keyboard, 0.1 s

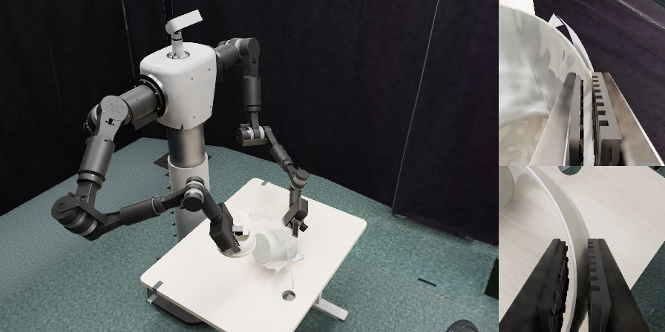R -44 1088 1115, 42 91 1, 1 0 -100, 9. L 171 1225 1325, -10 2 -100, 47 -88 -6, 4. Camera 1358, 0 56 83, 100 0 0

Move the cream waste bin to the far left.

R> x9 L> a7 r9 i1 e3 l6 x4
